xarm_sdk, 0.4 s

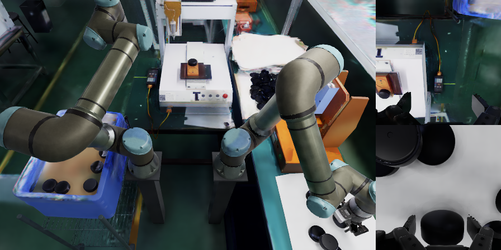R -260 -641 37, 4 -11 -99, 95 30 1, 76. L 377 271 436, 47 1 -88, 0 100 2, 88. Camera -562 -6 998, 64 0 -76, 1 -100 1
right.set_servo_cartesian([-260.4, -640.7, 36.7, 179.6, 6.8, 107.6])
right.set_gripper_position(734)
left.set_servo_cartesian([376.7, 270.7, 435.8, 179.0, 28.3, 179.5])
left.set_gripper_position(850)

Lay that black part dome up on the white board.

right.set_servo_cartesian([-260.4, -637.7, 33.8, 180.0, 40.5, 107.6])
right.set_gripper_position(731)
